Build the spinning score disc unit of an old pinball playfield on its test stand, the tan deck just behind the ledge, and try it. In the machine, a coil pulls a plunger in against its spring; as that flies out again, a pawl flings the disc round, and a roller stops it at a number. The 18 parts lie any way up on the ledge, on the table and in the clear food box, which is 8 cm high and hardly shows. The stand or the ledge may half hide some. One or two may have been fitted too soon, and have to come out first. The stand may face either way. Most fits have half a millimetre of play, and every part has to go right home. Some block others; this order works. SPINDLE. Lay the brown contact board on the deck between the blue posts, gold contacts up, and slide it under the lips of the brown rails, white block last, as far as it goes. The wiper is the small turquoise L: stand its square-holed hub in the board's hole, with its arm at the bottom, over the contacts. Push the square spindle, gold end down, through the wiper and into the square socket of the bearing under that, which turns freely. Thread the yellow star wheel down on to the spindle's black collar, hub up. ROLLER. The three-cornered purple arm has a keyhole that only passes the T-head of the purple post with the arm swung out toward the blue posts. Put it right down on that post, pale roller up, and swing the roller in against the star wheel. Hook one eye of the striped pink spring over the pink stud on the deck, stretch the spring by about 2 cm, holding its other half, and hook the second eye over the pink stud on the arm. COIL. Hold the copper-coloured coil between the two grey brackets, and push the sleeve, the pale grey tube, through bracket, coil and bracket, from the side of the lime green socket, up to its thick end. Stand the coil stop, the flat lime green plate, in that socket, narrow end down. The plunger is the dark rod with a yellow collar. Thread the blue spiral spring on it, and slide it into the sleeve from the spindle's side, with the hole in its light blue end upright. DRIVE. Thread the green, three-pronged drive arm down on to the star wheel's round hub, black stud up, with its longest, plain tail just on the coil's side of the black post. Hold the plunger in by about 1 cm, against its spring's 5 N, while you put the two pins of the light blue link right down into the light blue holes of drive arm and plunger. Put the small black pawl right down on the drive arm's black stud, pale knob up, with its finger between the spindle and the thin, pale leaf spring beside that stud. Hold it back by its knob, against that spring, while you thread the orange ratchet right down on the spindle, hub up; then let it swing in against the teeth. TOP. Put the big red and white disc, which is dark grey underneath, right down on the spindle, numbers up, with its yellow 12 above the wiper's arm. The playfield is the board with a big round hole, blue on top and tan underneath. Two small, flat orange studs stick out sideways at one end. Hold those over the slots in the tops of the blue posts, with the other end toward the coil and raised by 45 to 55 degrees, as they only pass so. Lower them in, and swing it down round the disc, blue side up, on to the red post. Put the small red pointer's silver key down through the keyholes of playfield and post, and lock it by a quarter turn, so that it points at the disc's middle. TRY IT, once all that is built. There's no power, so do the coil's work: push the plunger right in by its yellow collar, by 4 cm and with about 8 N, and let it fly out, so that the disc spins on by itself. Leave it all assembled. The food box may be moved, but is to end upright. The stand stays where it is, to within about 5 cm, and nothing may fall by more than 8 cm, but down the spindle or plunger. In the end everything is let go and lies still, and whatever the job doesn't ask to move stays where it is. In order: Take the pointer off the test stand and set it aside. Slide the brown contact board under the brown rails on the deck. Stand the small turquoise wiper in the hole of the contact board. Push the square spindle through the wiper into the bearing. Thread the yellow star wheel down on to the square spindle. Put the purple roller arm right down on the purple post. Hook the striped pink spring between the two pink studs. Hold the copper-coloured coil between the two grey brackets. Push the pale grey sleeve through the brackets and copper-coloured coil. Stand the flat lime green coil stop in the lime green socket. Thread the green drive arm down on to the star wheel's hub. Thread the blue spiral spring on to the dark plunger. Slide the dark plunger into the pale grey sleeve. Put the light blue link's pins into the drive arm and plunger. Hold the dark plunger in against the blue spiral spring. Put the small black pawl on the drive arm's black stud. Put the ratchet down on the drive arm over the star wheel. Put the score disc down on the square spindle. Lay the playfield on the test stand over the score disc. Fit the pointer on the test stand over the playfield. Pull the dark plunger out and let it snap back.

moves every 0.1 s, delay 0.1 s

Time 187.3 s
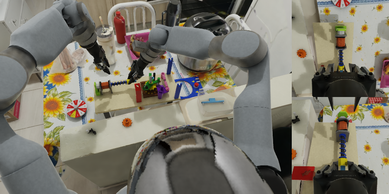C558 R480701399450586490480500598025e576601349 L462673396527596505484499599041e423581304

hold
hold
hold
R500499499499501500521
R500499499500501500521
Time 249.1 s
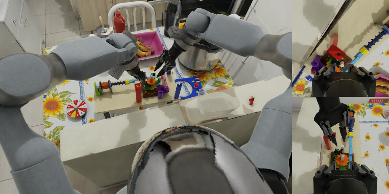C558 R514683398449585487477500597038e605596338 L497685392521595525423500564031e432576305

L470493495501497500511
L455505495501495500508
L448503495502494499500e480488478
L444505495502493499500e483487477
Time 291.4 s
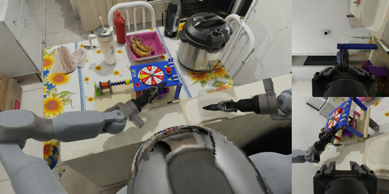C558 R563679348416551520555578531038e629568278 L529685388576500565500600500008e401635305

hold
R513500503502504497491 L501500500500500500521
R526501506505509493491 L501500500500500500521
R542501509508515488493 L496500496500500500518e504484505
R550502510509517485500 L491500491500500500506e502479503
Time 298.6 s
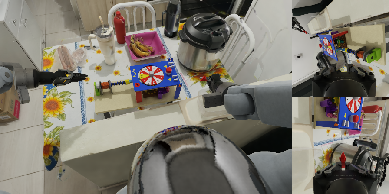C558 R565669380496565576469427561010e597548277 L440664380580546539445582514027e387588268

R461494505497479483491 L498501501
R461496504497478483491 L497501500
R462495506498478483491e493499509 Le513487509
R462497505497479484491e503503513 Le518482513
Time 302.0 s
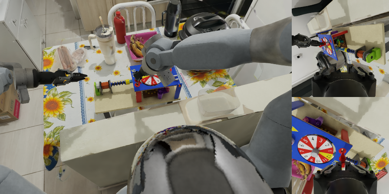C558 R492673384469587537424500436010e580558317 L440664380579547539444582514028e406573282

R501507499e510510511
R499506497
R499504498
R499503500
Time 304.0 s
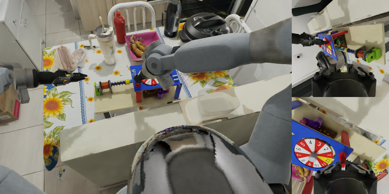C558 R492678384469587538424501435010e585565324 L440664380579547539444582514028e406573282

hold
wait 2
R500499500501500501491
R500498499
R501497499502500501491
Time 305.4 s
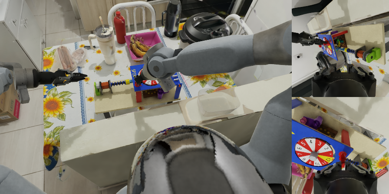C558 R492677384467585541424502436010e587565324 L440664380579547539444582514028e406573282

R500503500
R500503500
R500504500
R500505500
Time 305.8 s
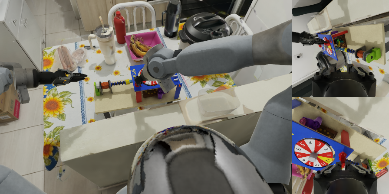C558 R492678384467585541424502436010e587566325 L440664380579547539444582514028e406573282

R500506500
R500505500
R501506499
R501506499
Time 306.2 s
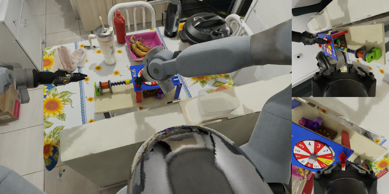C558 R492680384467585541424502436010e586566325 L440664380579547539444582514028e406573282

R501506499
R501503500
R500501500
hold
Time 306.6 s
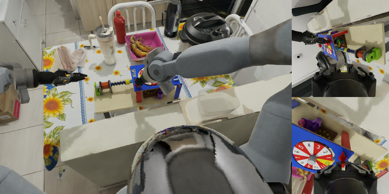C558 R492681384467585541424502436010e587567326 L440664380579547539444582514028e406573282

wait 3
R500501500500492500491
R500501500500484501491
R500501500499481502491
R500502500499481501491
R500501500499482501491
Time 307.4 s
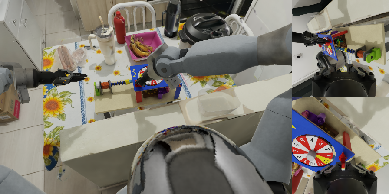C558 R492681383457585531444502417010e593570327 L440664380579547539444582514028e406573282

R500501500499482501491
R500501500499482500491
R500501500499482500491
R500501500499481501491
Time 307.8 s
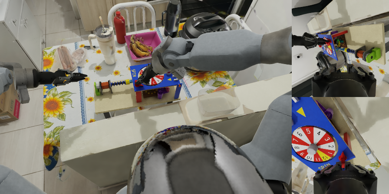C558 R491681383451585518469502405010e596574328 L440664380579547539444582514028e406573282

R500501500500481501491e495502504
R500501500500482500491e492501505
R500501500500481500491
R500501500499481500491
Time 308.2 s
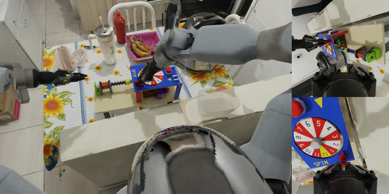C558 R492681382448585504496502400010e594575331 L440664380579547539444582514028e406573282

R500501500500481500491
R500501500500481500491
R500502500500481500491
R500502500500481500491
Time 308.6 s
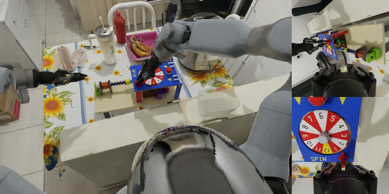C558 R492681382448585491521502402010e591578334 L440664380579547539444582514028e406573282

R500501500500480500491
R500501500500480500491
R500501500500481500491
R500502500500481499491
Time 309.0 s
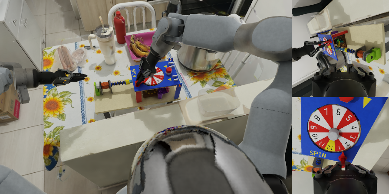C558 R492681382454585475550502413010e584582339 L440664380579547539444582514028e406573282

R500502500500480499491
R500501500500488500491
R500501501500497500491
hold
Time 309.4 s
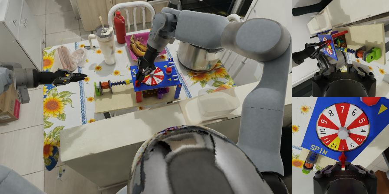C558 R492681382459585468564502423010e579585342 L440664380579547539444582514028e406573282

hold
R500501500500499500520
R500501500500499500520
R500501499500500500518
R500500499500500500506
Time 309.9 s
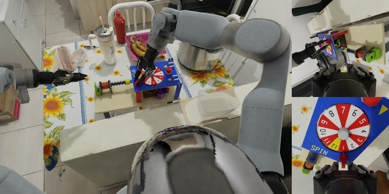C558 R492681382459585468564502423028e578586342 L440664380579547539444582514028e406573282

hold
hold
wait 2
R503495502
R506489504
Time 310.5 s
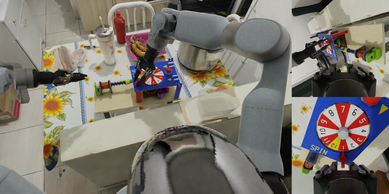C558 R492681382460585467565501424029e579585342 L440664380579547539444582514028e406573282

R511477510
R514468514
R514472513501503506500 L506504501501505504517e511498511
R514482509502506510500 L512508502502510508517e517499518
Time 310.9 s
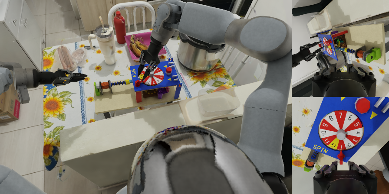C558 R497671386457585468563503423029e584584340 L441665380579548537443581516032e408573284

R522485505501509514500 L517513504503516513512
R526482504501511517500 L519514505504519515500
R529481505501512519500 L522514508505520515500
R528481503501511519500 L521514509506520515500
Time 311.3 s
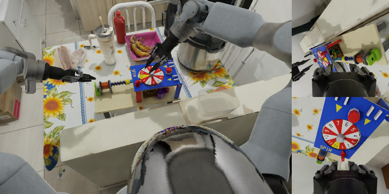C558 R507664389435573478549517415029e603585333 L449671381575563519435567535044e416573293

R527481503501511519500e548512473 L520515509507521515500
R527480504501511519500e545515473 L521513510507521515500e516507516
R525484503500509516500 L520513511507520515500e512508514
R520487503500508513500 L521512513508520513500
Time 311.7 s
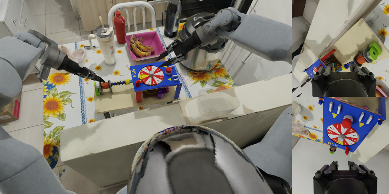C558 R516657392418557488532527409029e620590325 L455677383565576505435551557044e425575301

R513490502500505509500 L522512513509521513500
R508492501500503507500 L521513513510521513500
R503497500500501504500 L521512516511520513500e514506510
L522512516510520513500e509508509
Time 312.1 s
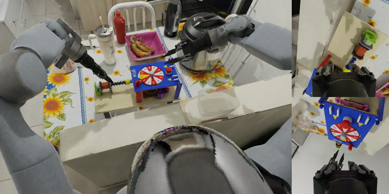C558 R522654393412546494523531408029e628595320 L464684389545589498450527582044e435577307

L527510518511520511500
Re504506499 L527510519512520511500
Re504507499 L522509516510517509500
L518507514509514508500e504506505
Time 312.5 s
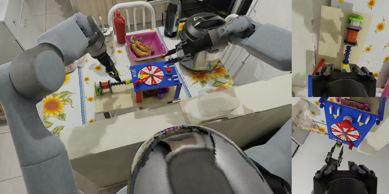C558 R521654393411546494522531408029e628596320 L473688395532595501470510595044e441578311

L512505511507509505500e492507503
L513501507504506501500
L504502503502502501500
L501500502e496502501
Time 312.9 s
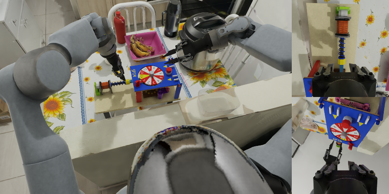C558 R521654393411546494522531407029e629596320 L478690399525597505482500598044e442580312

Le495502500
hold
hold
hold
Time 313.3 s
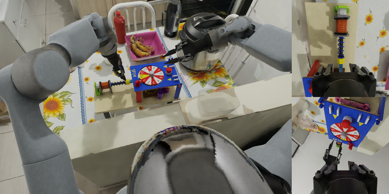C558 R521654393411546494522531407029e629597320 L478689399525597506482499598044e441581312

L503515500499500500500
L508529501498500500500
L508529500
L506519502e488519508
L504511504e483518505
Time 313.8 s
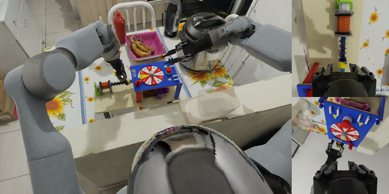C558 R521654393411546494522531407029e629597320 L480699399524597503482501598044e442586315

L506511502
L504507501500500499488
L501504501500500500488
L501500502500500500460e491507501
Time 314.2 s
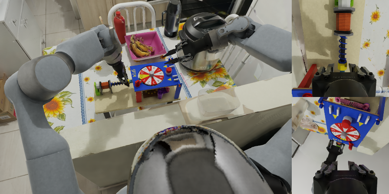C558 R521654393411546494522531407029e629597320 L481703399525597503482502598035e437591317

L501499502501500500466e491506501
L502499501500500499477
L501499501500500500476
L501499501500500500476
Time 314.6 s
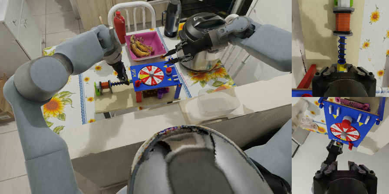C558 R521654393411546494522531407029e629597320 L481703400525597503481501598025e436592317

hold
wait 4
L497500501501500500490
L493500501502500501490
L490500501
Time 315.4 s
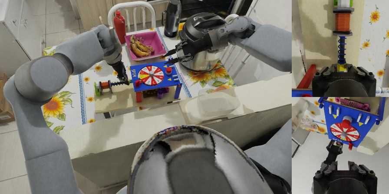C558 R521654393411546494522531407029e629597320 L481703400525597504481501598025e435592317

L487501501501499502490e485505497
L484501501e482507497
L482502500
L481502499
